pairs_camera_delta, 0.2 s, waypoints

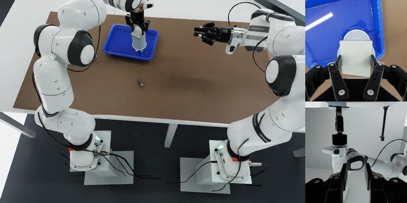R 222 -353 1032, -99 -14 6, -15 89 -43, 30. L -86 -411 1205, -2 45 89, 92 37 -17, 62. Camera 1073, 1 -44 -90

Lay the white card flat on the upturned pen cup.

R: position x=+1 y=-1 z=+0 rotation rx=-0.3 ry=-0.4 rz=-0.3 | L: position x=+2 y=-2 z=+0 rotation rx=+0.0 ry=+0.1 rz=+0.0 grip=-40
